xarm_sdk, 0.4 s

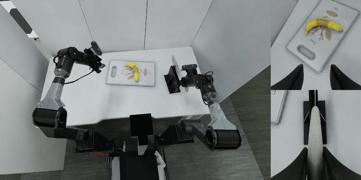R 248 -308 189, 49 5 -87, 8 -100 -1, 17. L 347 156 299, 39 -42 -82, -87 -45 -19, 36. Camera -164 0 942, 45 -2 -89, -8 -100 -2
right.set_servo_cartesian([248.4, -308.4, 189.2, -179.3, -29.2, 4.4])
right.set_gripper_position(144)
left.set_servo_cartesian([346.7, 155.6, 299.1, -166.9, -33.1, -70.0])
left.set_gripper_position(304)

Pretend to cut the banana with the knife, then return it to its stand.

right.set_servo_cartesian([250.8, -307.5, 182.8, -179.4, -29.9, 5.5])
right.set_gripper_position(0)
left.set_servo_cartesian([346.7, 155.6, 299.0, -166.8, -33.1, -70.2])
left.set_gripper_position(307)
